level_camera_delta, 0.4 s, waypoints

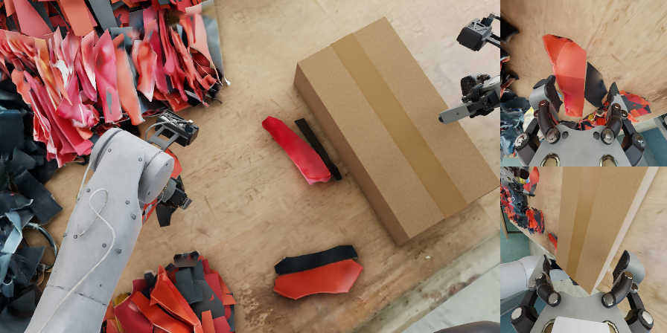R 342 959 360, -70 71 -7, 55 60 59, 119. L -156 1055 234, 4 100 7, 87 0 -49, 86. Camera 1119, 0 97 26, 100 0 0

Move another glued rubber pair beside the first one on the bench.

R500500500500500499501 L501495501501499500479
